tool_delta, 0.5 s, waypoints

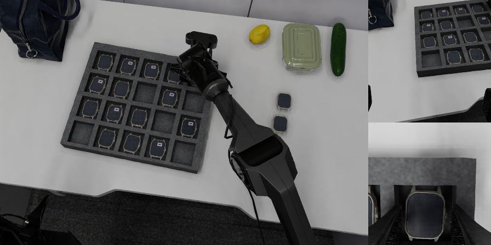R 42 892 474, 8 94 32, 98 -2 -21, 40. L -316 696 120, 20 57 80, 95 10 -31, 100. Camera 936, 0 93 36, 100 0 0

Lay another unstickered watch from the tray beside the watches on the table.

R498499506500500500499 L500500500
